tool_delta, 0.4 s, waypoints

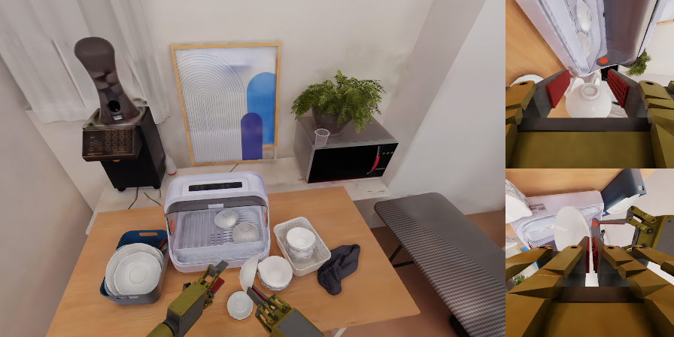R 3 710 285, -69 11 71, -69 -40 -61, 4. L -91 705 337, 44 41 80, 22 -91 35, 57. Base. Camera 887, 0 65 76, 100 0 0

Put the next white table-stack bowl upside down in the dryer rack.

R500500500500500500496 L460501534504496506501 B500500500
